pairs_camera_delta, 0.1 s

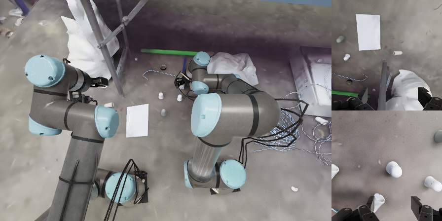R 105 -156 1116, -23 29 93, -95 14 -28, 66. L -298 -103 720, -4 -3 100, -100 9 -4, 88. Camera 1007, -2 -47 -88

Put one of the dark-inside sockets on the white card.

R: position x=-1 y=+13 z=-27 rotation rx=+15.3 ry=-5.8 rz=-5.7 grip=-1
